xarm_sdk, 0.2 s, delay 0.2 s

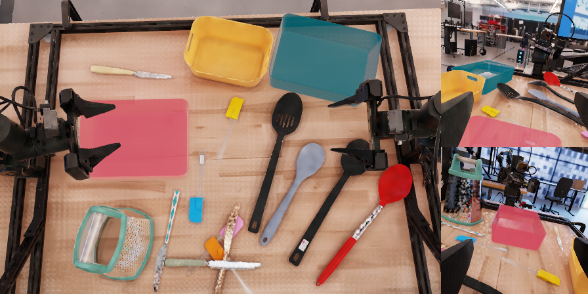R 10 -221 190, -1 100 -3, 97 1 23, 80. L 28 222 199, 19 -98 2, -97 -19 13, 80. Camera -237 16 936, 28 -1 -96, -4 -100 0
right.set_servo_cartesian([9.9, -221.2, 189.9, 96.9, -76.8, 173.8])
right.set_gripper_position(850)
left.set_servo_cartesian([27.8, 222.1, 198.6, 79.6, -82.6, 21.4])
left.set_gripper_position(850)

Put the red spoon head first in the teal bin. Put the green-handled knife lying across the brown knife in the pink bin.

right.set_servo_cartesian([-5.9, -229.5, 181.2, 120.0, -72.2, 151.9])
right.set_gripper_position(324)
left.set_servo_cartesian([21.1, 200.5, 190.7, 136.6, -76.5, -37.0])
left.set_gripper_position(359)
